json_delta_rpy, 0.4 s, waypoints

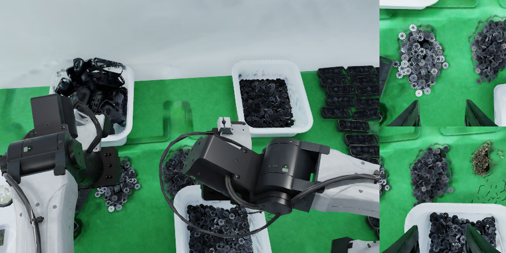R 173 13 171, 48 18 -86, 3 -98 -19, 42. L 205 224 160, 36 -18 -92, -4 -98 18, 40. Camera -74 84 751, 53 -4 -85, -8 -100 0

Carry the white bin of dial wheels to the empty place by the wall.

{"right": {"position": {"x": -106.8, "y": -105.3, "z": -28.4}, "rotation": {"roll": -1.3, "pitch": 2.3, "yaw": -2.1}, "grip": 0.44}, "left": {"position": {"x": -109.1, "y": -117.3, "z": -17.6}, "rotation": {"roll": -0.5, "pitch": 0.1, "yaw": 2.5}, "grip": 0.46}}
